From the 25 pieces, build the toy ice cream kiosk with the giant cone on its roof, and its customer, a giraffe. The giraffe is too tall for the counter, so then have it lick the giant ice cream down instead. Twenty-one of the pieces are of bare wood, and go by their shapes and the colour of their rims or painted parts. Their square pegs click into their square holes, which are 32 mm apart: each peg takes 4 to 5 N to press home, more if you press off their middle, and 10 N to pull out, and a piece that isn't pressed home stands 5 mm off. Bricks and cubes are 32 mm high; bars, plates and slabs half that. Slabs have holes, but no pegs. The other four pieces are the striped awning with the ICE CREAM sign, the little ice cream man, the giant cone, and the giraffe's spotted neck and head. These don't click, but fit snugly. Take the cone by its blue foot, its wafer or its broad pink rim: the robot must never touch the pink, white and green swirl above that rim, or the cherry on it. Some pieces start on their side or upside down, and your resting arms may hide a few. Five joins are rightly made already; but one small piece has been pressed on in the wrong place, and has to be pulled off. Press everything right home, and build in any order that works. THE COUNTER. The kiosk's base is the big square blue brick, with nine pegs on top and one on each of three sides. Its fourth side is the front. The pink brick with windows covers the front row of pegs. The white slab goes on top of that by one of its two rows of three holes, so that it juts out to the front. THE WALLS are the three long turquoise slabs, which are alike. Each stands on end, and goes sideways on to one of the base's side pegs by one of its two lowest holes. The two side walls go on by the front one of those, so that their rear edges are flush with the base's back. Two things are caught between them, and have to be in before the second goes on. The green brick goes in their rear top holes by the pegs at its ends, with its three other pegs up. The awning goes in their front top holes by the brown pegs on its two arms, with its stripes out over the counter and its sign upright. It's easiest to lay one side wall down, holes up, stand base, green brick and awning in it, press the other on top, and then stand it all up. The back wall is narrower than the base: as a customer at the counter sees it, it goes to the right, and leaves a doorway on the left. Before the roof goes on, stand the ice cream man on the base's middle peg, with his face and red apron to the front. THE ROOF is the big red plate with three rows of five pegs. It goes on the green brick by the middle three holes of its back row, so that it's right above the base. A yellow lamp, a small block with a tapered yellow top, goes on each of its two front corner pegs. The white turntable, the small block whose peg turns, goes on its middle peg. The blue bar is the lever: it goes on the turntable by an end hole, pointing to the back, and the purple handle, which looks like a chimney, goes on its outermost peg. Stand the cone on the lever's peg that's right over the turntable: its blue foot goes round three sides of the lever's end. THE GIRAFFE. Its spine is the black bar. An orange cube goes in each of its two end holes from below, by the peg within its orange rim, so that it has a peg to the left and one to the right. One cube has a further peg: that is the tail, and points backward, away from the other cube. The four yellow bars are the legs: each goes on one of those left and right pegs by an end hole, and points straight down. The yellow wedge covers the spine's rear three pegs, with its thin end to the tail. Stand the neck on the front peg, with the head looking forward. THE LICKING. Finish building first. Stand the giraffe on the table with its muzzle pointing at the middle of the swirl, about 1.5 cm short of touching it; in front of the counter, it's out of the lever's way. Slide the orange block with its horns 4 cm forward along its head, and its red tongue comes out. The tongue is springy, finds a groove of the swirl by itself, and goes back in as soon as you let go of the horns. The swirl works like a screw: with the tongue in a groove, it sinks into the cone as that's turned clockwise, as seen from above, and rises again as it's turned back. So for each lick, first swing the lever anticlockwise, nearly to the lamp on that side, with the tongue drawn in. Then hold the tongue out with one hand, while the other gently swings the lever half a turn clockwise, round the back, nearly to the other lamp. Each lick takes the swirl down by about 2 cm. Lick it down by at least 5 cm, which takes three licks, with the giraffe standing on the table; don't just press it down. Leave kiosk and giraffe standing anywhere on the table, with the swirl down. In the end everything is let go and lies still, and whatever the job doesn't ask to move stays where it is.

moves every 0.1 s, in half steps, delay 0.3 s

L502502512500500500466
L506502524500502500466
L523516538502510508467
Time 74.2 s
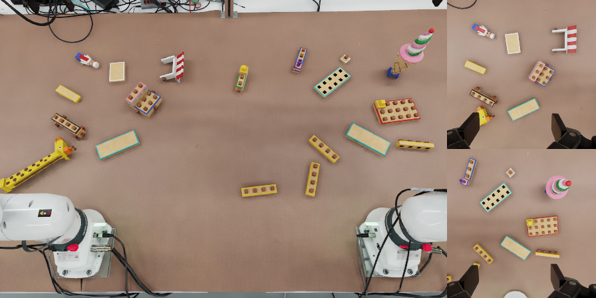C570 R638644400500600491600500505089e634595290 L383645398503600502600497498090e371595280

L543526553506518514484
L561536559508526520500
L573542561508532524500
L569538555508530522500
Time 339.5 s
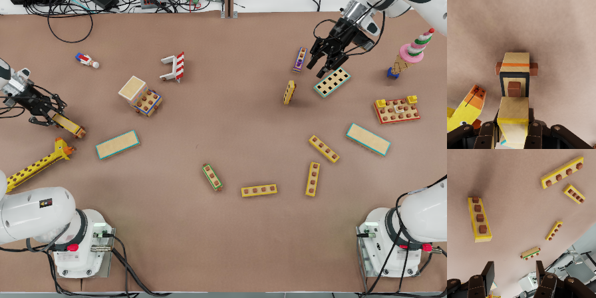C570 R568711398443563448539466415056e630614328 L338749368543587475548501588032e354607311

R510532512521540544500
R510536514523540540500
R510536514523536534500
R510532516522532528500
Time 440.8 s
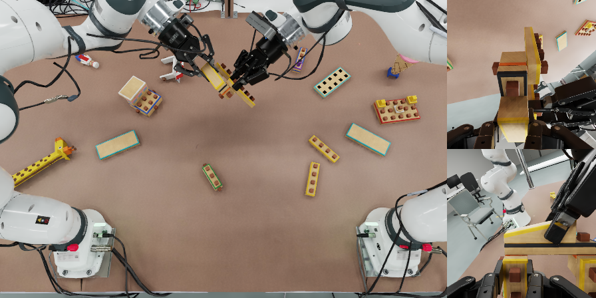C570 R498681366428543445458536583031e618607317 L485680374570552451571452551032e382605309

R512490510 L496506498
R510492508 L496506496
R510492508 L494508494
R510492506 L494508494
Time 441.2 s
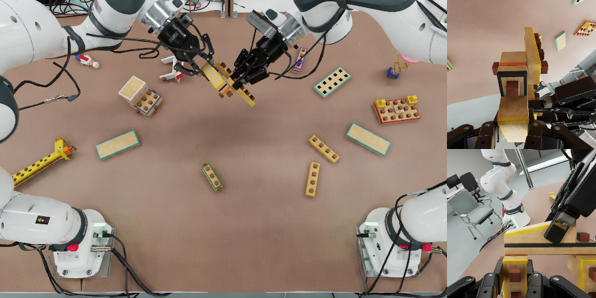C570 R498681367428543446459536584031e618607317 L485679374570552452571451551032e382605309

R504494504 L496504496
R500494502500500504490 L496502498500500500490
R500494502500500504519 L496502498
R500494502500500502519 L496502498
R500494502500500502519 L498504498
R500496500500500502513
R500500496 L504496502
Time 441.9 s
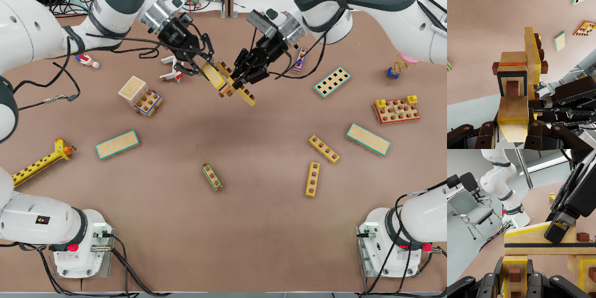C570 R498681367427543446458535584037e618607317 L485679374571552452571451551032e382605309

R498502490 L508488504
R498504488 L510486504
R498504488 L510486504
R498504488 L510486504
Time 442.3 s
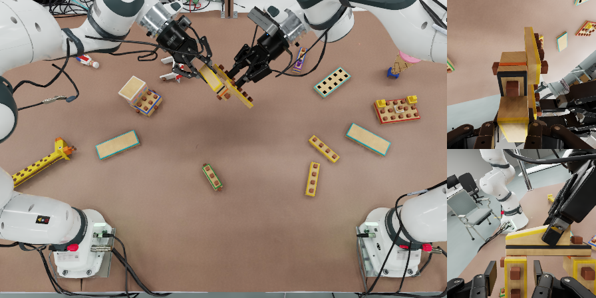C570 R499680369427543447459534584050e618607317 L484681373570552451571451551032e381605308

R498504488 L510488504
R498504488 L510488504
R500502492 L510488504
R504502494 L510490504
R510498502 L510492504
R516494506 L510496504
R530486518 L508498502
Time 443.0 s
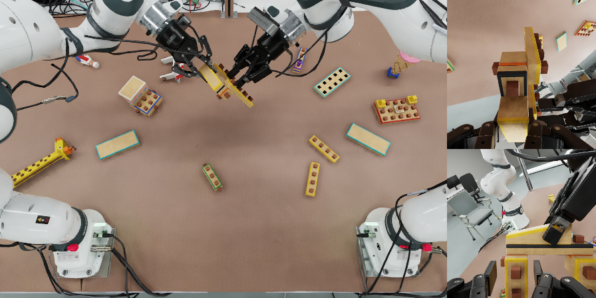C570 R499679368427542446458535584050e618607317 L484680374570552452571451550032e381604308

R540478527 L506500502
R550482523498502494500 L506500504
R554492515498502488500 L504500504
R556512501494506472506 L504500504
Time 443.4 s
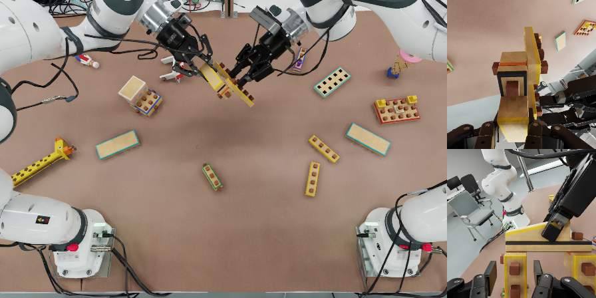C570 R501678370427541446458535584050e619607317 L484679373570552452571450550032e381604308

R556530489491508456506 L504500504
R560546481489512446506 L504500504
R564554475489514442500 L504502504
R568560475491516442500 L504502504
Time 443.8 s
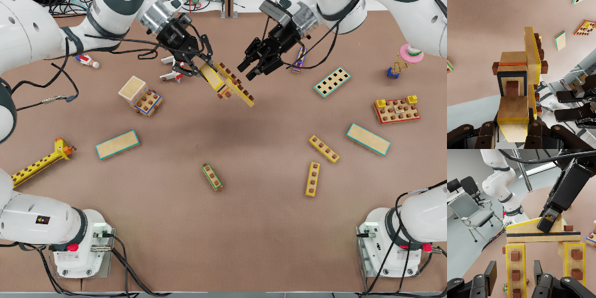C570 R508678373428544446462540583056e621607316 L484679373570552452571450550032e381604308

R570566475493518440500 L504502502
R570570479495518440500 L504502502
R570572481497520440500 L504502502
R570572483499520440500 L504502502
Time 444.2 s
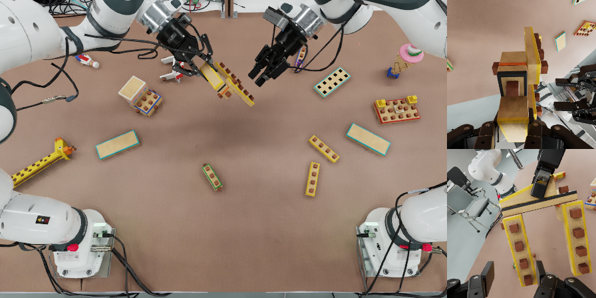C570 R517686371438556446478554581056e621605314 L484679374570552452571451551032e381604308

R570572485501522442500 L504502504
R570572489503522442500 L504502504
R570572491505522442500 L502504504
R572572493507522442500 L502504504
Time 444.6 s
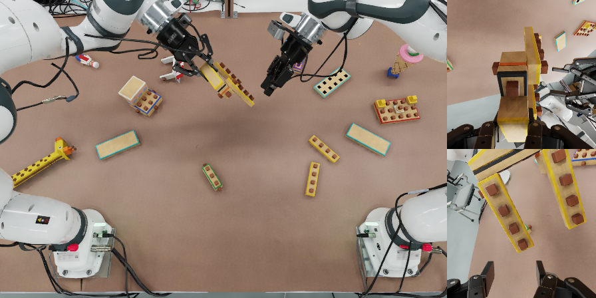C570 R526696368450569447500561580056e620604311 L485679373570552452571451551032e381604308

R570574493509524442500 L502504504
R572574495513524444500 L502504504
R574574493515522444500 L502504504
R558552495513516458500 L502504504
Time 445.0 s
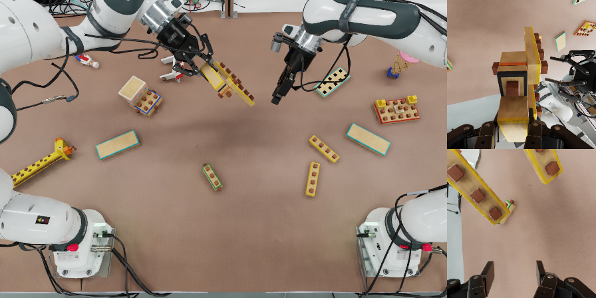C570 R536707367465580451523558578056e620603309 L485679374570552452571451551032e381604308

R558550495515516462500 L502504504
R564552499517518460500 L502504504
R560544499517516464500 L502504504
R562550497519516464500
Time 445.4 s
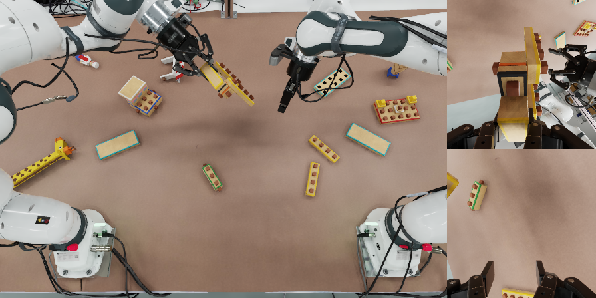C570 R544717366479587455541550577056e619603308 L485679374570552452571451551032e381604308

R566554497521516462500
R562550497521514464500
R566552493523514466500
R570554493525514466500
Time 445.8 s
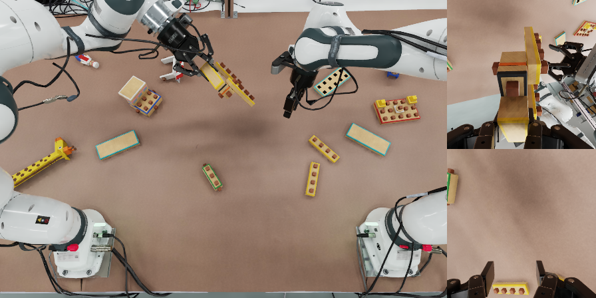C570 R552726366491591460554538575056e618603308 L485680374571552452571451551032e382605309

R572554493525514468500
R576554487526514470500
R576552481526512472500
R574548479526512474500
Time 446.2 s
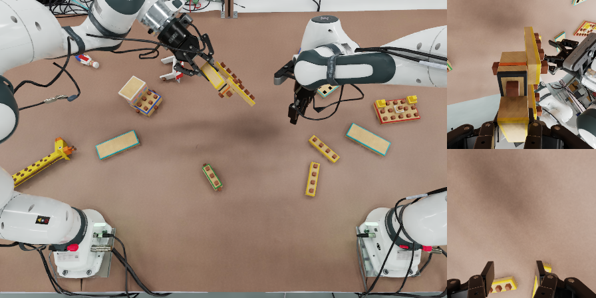C570 R561736365503594467563524573056e618603307 L485680374571552452571451551032e382605309

R558530483522508480500
R548522481518506484500
R540514483516504488500
R536512485516502490500
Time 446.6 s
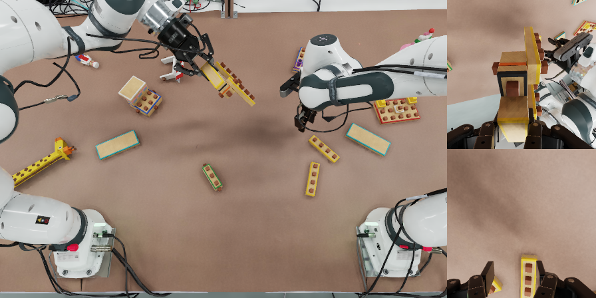C570 R571745362512596474570511571056e617602306 L485680374571552452571451551032e382605309

R532510487516502492500
R528508488514500494500
R522504490512500494500
R518502492512500496500
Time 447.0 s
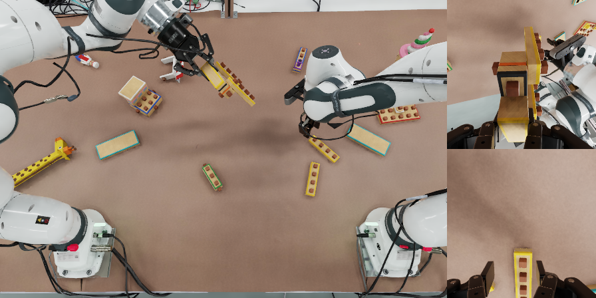C570 R576749359515596476571506570056e618602305 L485680374571552452571451551032e382605309

R516500494512500496500
R512498496512500496500
R512498496510498496500
R512498496510498496500
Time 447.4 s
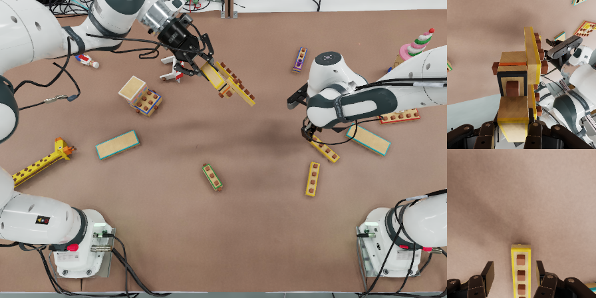C570 R578752357515596477572506570056e618601305 L485680374571552452571451551032e382605309

R510496498510498496500
R510494500512498496500
R508492502512498496500
R506490504512498496500
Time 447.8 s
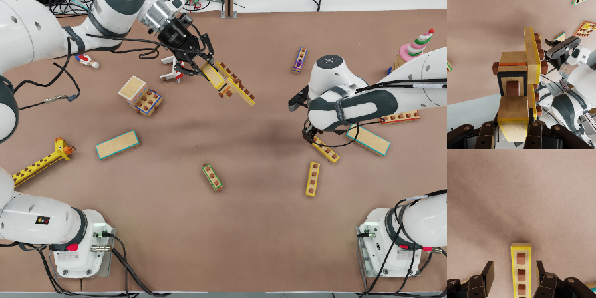C570 R579753355515596477572506569056e618601305 L485680374571552452571451551032e382605309

R506488504510500496500
R506488506510500496500
R506488504510500496500
R504488504510500496500
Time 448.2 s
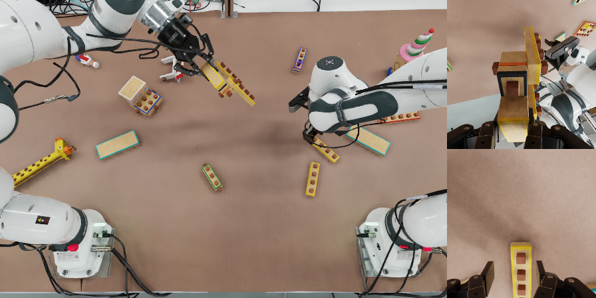C570 R580753355515596477571506570056e618601305 L485680374571552452571451551032e382605309

R504488504510500496500
R504488504510500496500
R504488504510500496500
R504488504510500496500
R504490502510498496500
R504492500506498498500
R502496498
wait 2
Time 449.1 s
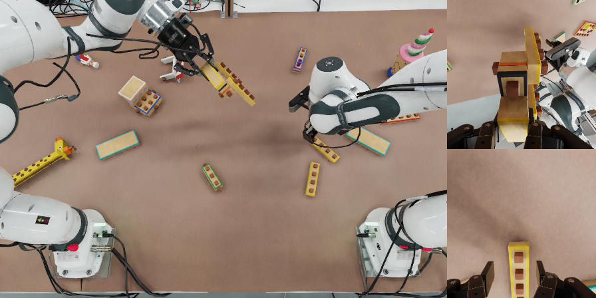C570 R580752356516597481571502570056e618601303 L485680374571552452571451551032e382605309

R502502502
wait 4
R504512500
R508522498500500498500
R508534496
R506540494
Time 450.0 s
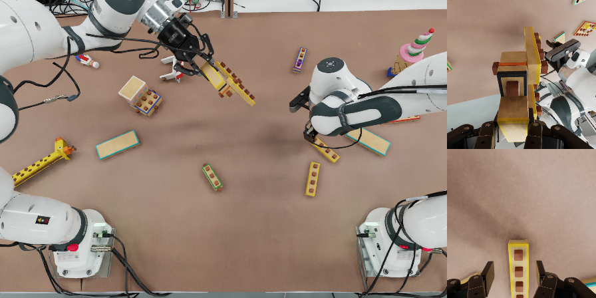C570 R580751356517597481571501570056e618600302 L485679374571552452571451551032e382605309

R502542494
R498540494
R498538496
R496536498
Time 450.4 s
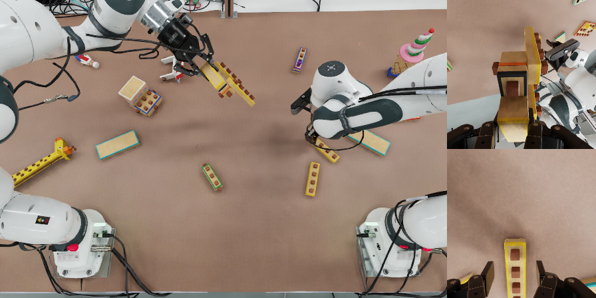C570 R582754355517597483571500570056e618601303 L485680374571552452571451551032e382605309

R496534498
R496532498
R496528500
R496522500
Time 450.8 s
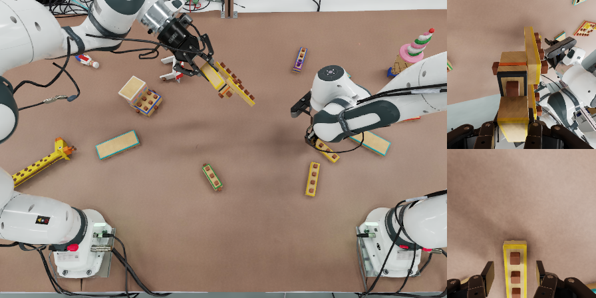C570 R583758354517597482571500570056e618602305 L485680374570552452571451551032e382605308

R496518500
R496516502
R496516502
R494516502
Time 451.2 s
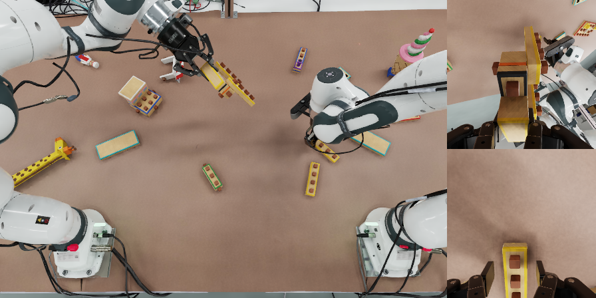C570 R583759354517597482571500570056e617602307 L485680374571552452571451551032e382605308

R494514500
R494516500
R494516500
R496514500
R496514500
R496514502498502500490
R496514502498502500490
R496514500498502500491
R496514500
R494514500
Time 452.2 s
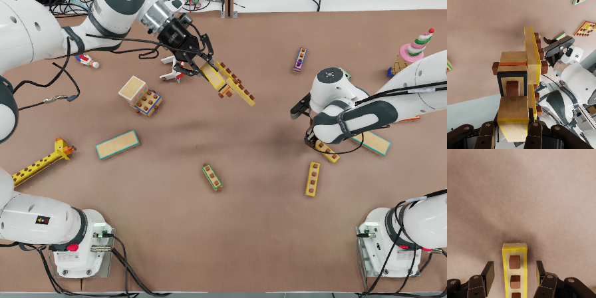C570 R583759354517597482571500570047e617602307 L485680374570552452571451551032e382605308

R494514500
R494514500
R494514500
R496514500
R496514502
R496512502498500500460
R496508504500500500460
R496504506500500500460
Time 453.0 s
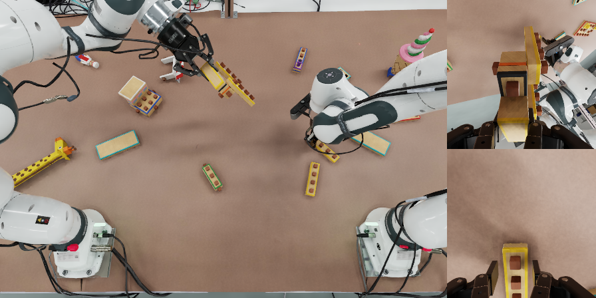C570 R583760353517597482571500570046e617603307 L485680374570552452571451551032e382605308

R496504506500500500470
R496504506500500500470
R496504506500500500470
R496504506
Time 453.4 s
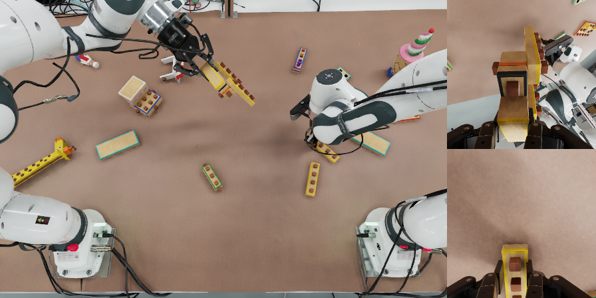C570 R583761353517597482571500570031e617603308 L485680374570552452571451551032e382605308

R496504506
R496504506
R496504506
R496504506 L500500498504502500490
R496504506 L500502498508506498490
R496504506 L502504496514512494490
R496504506 L504508494520516492490
R496504506 L506510492528522490490
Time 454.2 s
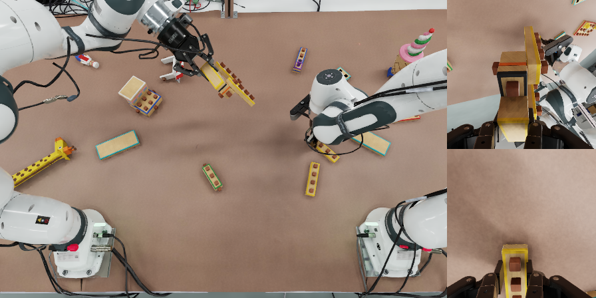C570 R583761353517597482571500570031e617603308 L485680374570552452571450550032e382605308

R496504506 L508512490534528489490
R496504506 L510512490536530487490
R496504506 L514512492538532487490
R496504506 L514512494540532487490
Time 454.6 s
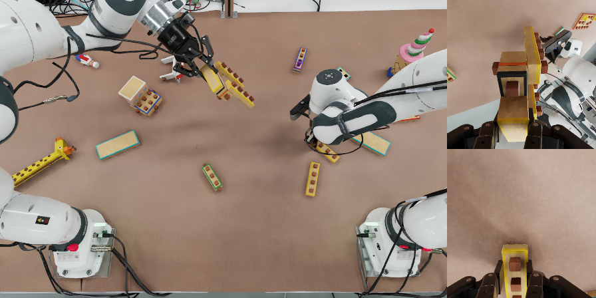C570 R583761353517597482571500570031e617603308 L484681373568554451573441535032e382605308

R496504506 L516512496540532485490
R496504506 L516510498540532485490
R496504506 L516510498540532485490
R496504506 L516512498538534485490
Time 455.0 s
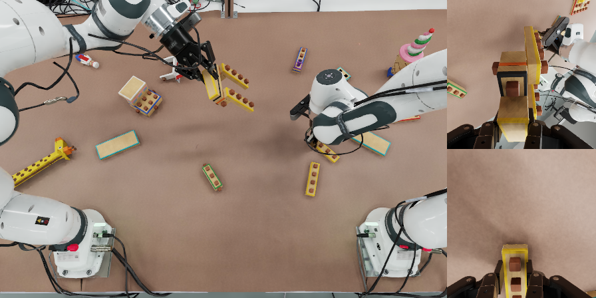C570 R583761353517597482571500570031e617603308 L485683371564559450572431510032e383605308

R496504506 L516512498538534485490
R496504506 L516512498538536485490
R496504506 L516512498538536485490
R496504506 L516510498536536483490
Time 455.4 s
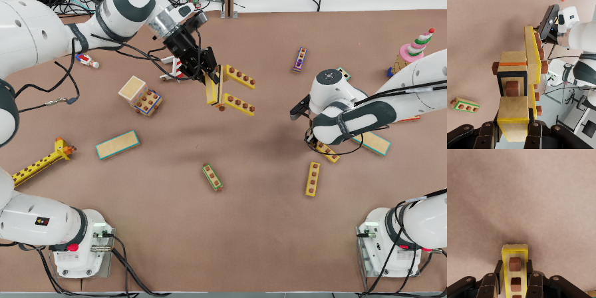C570 R583761353517597482571500570031e617603308 L485686369560563450565426484032e383604307

R496504506 L518510498536536483490
R496504506 L516510498536536483490
R496504506 L516512498536536485490
R496504504 L516512496536538485490
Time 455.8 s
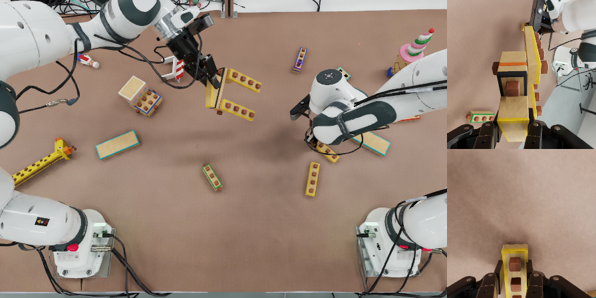C570 R583761353518597482571500570031e617603308 L486688368556567451552426458032e384604307

R498504504 L516512496534538485490
R498504502 L516512496534538485490
R498504502 L516512496534538485490
R498504502 L516514496534538485490
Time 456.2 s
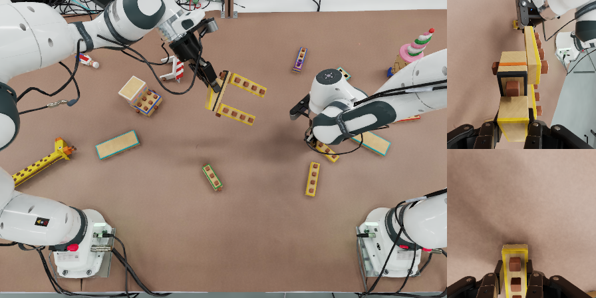C570 R583761354517597482571500570031e617603308 L487689366552571452535431437032e385604307

R498504502 L516514496532540485490
R498504502 L514514494532540485490
R498504502 L514514494532540483490
R496490504 L516516494532540483490
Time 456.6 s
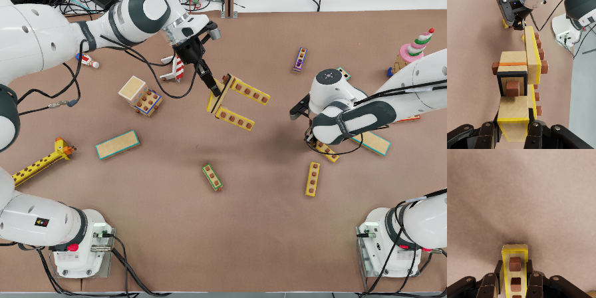C570 R583761354517597482571500570031e617603308 L488691365548574453515441421032e385604306

R494478506 L514516494530540484490
R482456508494502500490 L514514494530540484490
R474436508490502500490 L514514494530542484490
R456420503476502504490 L514512494530540484490
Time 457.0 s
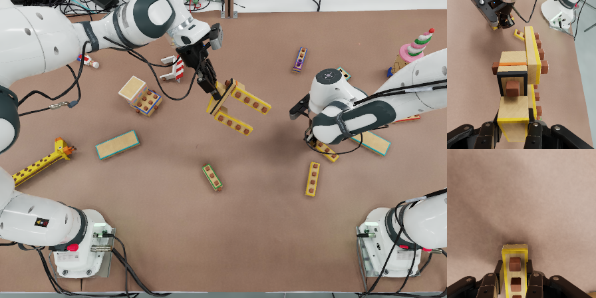C570 R582760355517597483571500570031e617603308 L489693364544577454491453412032e386604306

R440408497466500509490 L514512494528540486490
R448420493468498511490 L512510496522530490490
R444422495466498517490 L512510496522528490490
R440428493462498523490 L512510496522532488490
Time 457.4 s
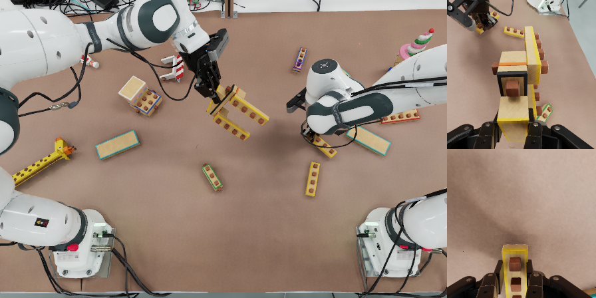C570 R577754357517595475573505568031e616603308 L489695363540580456468467411032e386604306

R448442491466498521490 L512508496518526490490
R440440495464498527490 L512508496520530488490
R432436493459496533490 L514510496524534488490
R426428493457496539490 L514510496524536486490
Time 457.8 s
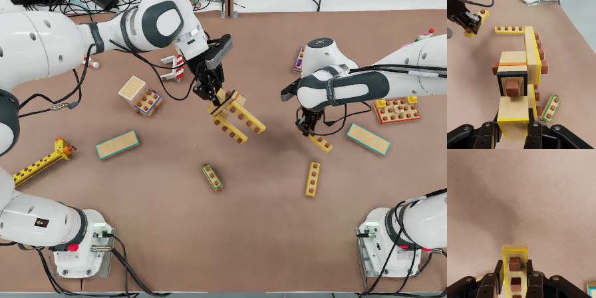C570 R570743358511592462573518566031e616604310 L490697361537582457453477415032e387604305

R422422497457494543490 L514510494522534488490
R422420499461494549490 L512508496520528490490
R422420499463494551490 L510506498516524492490
R424420499465494553490 L510504498514518492490
